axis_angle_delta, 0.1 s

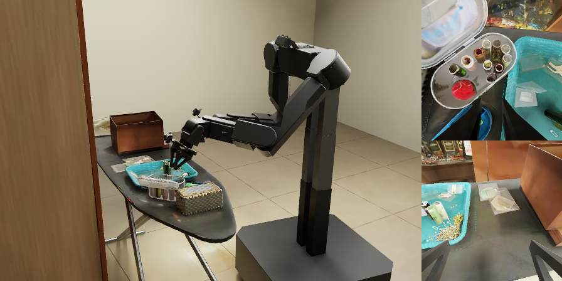R 449 -239 107, 93 -2 -36, -3 -100 -2, 99. L 595 70 109, 54 11 -83, 25 -97 4, 24. Camera 1033 1686 823, -32 -88 -34, -94 34 0

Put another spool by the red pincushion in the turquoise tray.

left position: 1.2 3.7 0.1; rotation: 0.15 -0.07 0.99 6.6; gripper: 2.4
